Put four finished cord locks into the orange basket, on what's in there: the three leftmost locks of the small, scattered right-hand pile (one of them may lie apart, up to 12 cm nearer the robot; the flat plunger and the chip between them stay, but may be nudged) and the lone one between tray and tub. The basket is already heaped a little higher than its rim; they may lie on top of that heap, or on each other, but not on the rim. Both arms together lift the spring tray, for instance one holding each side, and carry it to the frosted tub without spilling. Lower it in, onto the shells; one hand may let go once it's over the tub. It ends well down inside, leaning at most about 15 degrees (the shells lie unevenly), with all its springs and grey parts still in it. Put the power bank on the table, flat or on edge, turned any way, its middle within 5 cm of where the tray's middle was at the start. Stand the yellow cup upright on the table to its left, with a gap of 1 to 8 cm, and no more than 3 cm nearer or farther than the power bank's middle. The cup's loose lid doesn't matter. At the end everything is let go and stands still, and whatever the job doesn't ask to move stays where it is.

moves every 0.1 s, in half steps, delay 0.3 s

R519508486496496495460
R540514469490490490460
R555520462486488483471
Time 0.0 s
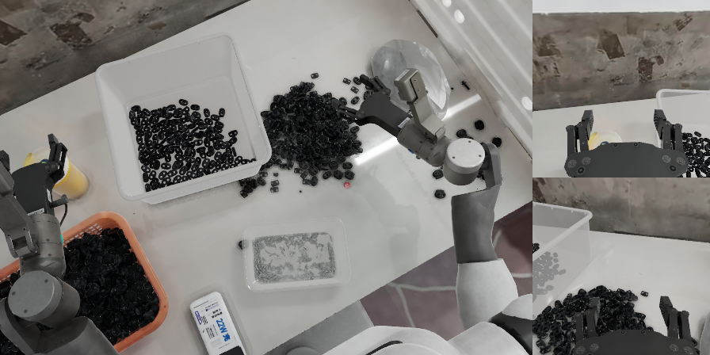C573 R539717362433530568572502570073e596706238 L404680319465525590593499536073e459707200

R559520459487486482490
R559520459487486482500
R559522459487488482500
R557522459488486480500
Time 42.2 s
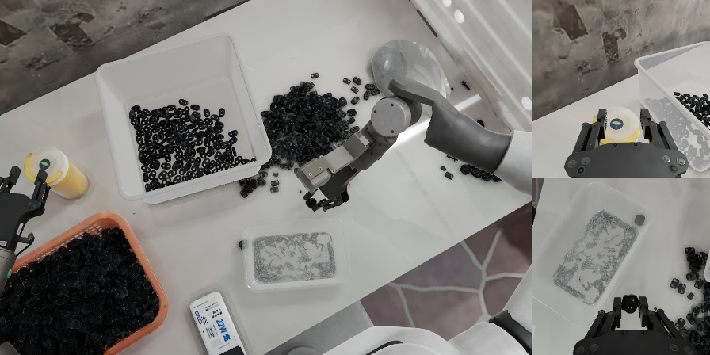C573 R518731304453580463440501580021e620666295 L395702315512519597599500488041e438699188

R433490472497498505490e456516521
R433492472498498504490e456512521
R436492471496498503490
R433492472
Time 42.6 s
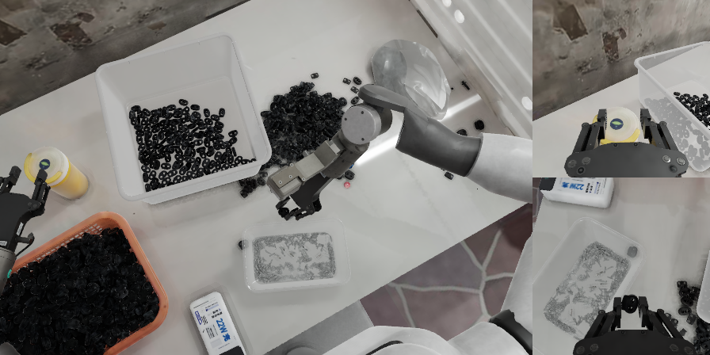C573 R504729299450577461439501580021e611671298 L395702315512519597599500488041e438699188

R432492474498500504490
R433492472497498505490
R433494472
R433496472499500502490
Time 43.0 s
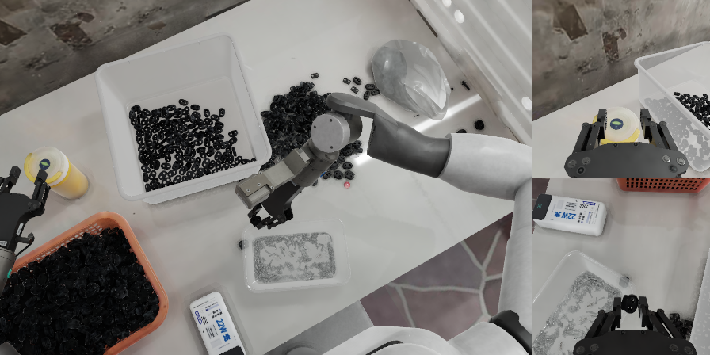C573 R490727294448575459439501579021e601675302 L395702315512519597599500488041e438699188

R434494470
R436494471498500504490
R433494472
R435496473
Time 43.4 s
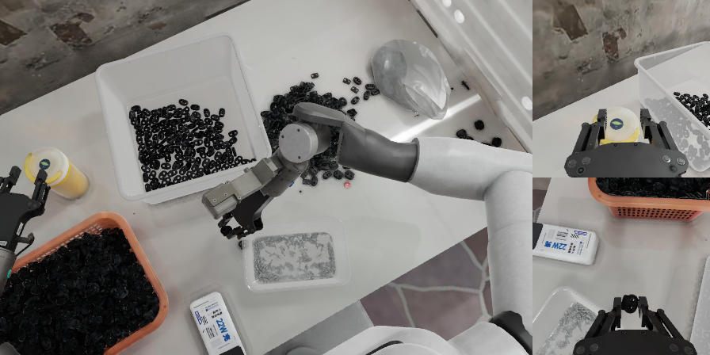C573 R477726289447574458439501579021e590679303 L395702315512519597599500488041e438699188

R433496472
R433496472499498502490
R434498470
R435498473
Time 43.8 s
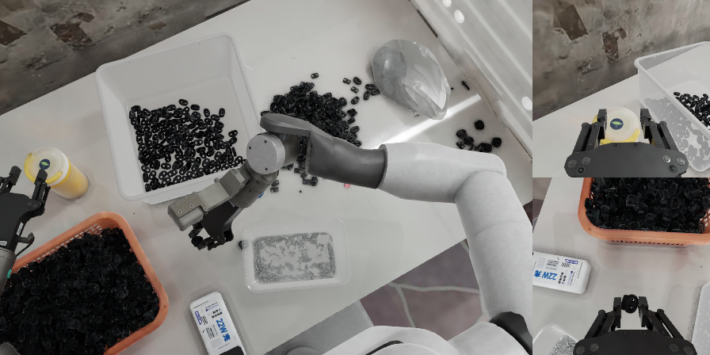C573 R463724284445572458439501580021e578682303 L395702315512519597599500488041e438699188

R433498472499500502490
R433498472
R436502471
R437502474
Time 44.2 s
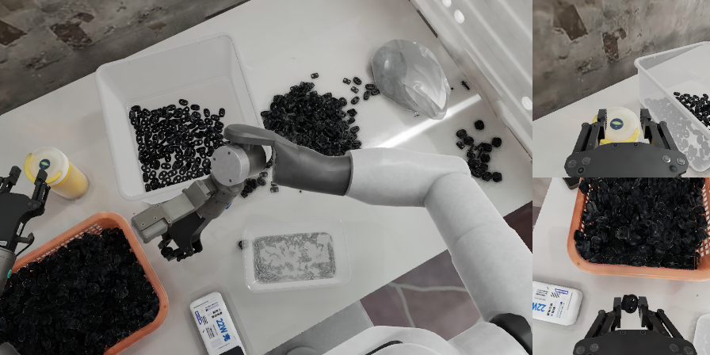C573 R449723278444571457439500579021e565682301 L395702315512519597599500488041e438699188

R446502477
R460502482
R468506487
R472508489
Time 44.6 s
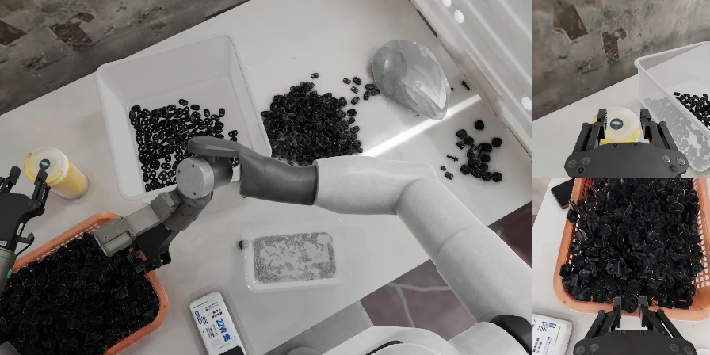C573 R437722273444571457439500579021e553682299 L395702315512519597599500488041e438699188

R476508489
R482508492
R486508492
R486506492
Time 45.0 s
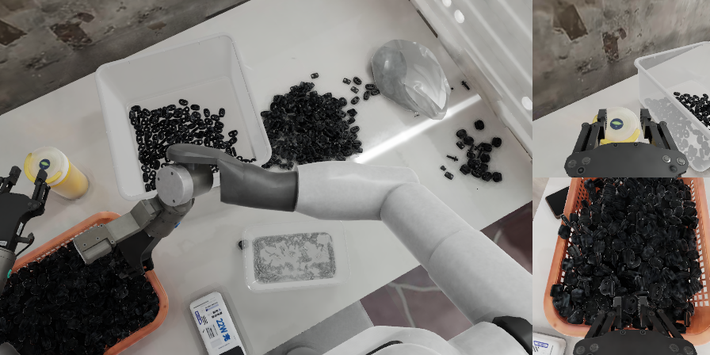C573 R431723271444571457439500579021e547681296 L395702315512519597599500488041e438699188

R489504494
R496506498
R500510500e502492508
R499512497500500500514e504492509
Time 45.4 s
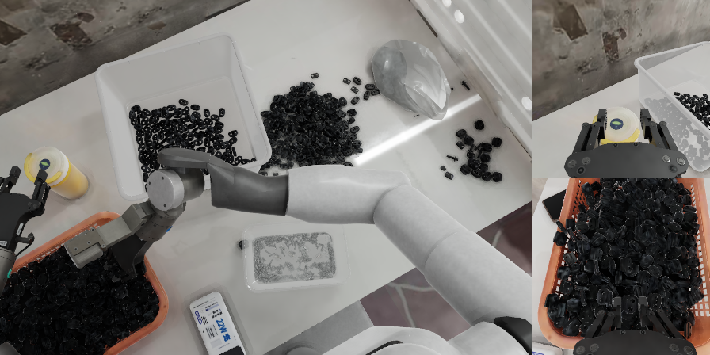C573 R428724270444571457439501579021e544681295 L395702315512519597599500488041e438699188

R502516501502500501508
R503510499500500500506
R503506499
R501504498
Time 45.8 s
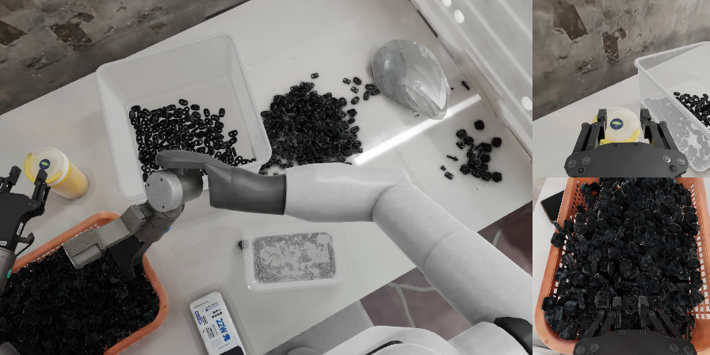C573 R428725270443570457439500580029e544680296 L395702315512519597599500488041e438699188

R502502496
R500502496
R500502496
R502502496
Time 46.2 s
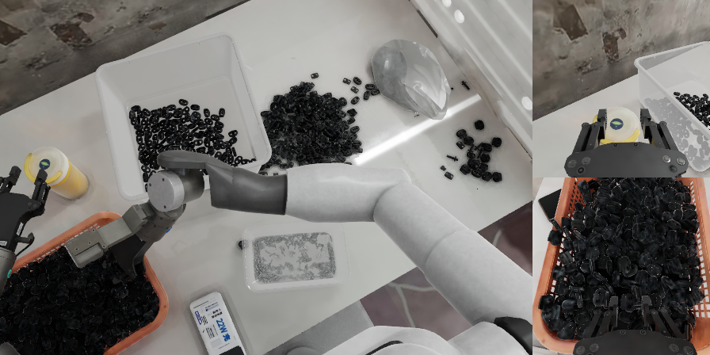C573 R428726270444571457440500580029e544680296 L395702315512519597599500488041e438699188

hold
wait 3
R510482503500502500512 L522504489496508503500
R519464506498504499512 L545508481492514502500
R539474517497508501508 L562514475489520503500
